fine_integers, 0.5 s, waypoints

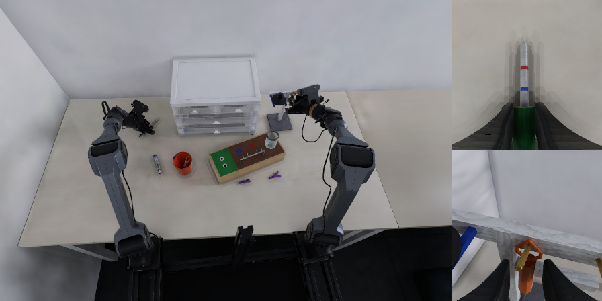R 537 -296 179, 83 31 -47, 35 -94 0, 26. L 540 342 19, 39 -31 -87, -62 -79 0, 17. Camera -159 30 990, 50 -3 -87, -5 -100 1
53713,-29580,17856,-25026,-4478,-15041,2644,54026,34191,1851,27278,-9416,7187,1741

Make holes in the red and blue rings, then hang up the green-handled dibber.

46263,-30219,19755,-25074,-4667,-15372,2680,50819,32350,7470,27556,-6580,6678,1177
